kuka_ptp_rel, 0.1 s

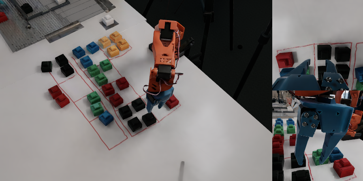R joints -47 34 -34 88 -52, 188 185 59, 5 3 -100, 99 -12 5, 27. Camera 533 525 838, -36 -45 -82, -79 61 1

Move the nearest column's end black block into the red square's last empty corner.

PTP_REL {A1 0.35, A2 1.66, A3 -2.11, A4 0.49, A5 0.35}
GRIP(27.8)
